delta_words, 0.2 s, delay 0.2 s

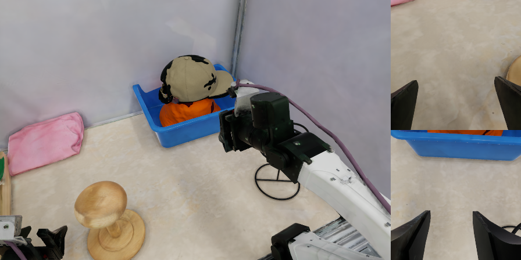R 90 497 498, -39 42 82, 90 -1 44, 50. L -393 651 303, 1 15 99, 100 -5 0, 90. Camera 736, 0 70 71, 100 1 0

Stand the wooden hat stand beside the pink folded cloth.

R right 38 up 36 near 29 tipnear 7 cw 4 tipright 3 close 1 L right 45 up 9 near 1 tipaway 2 cw 12 tipleft 1
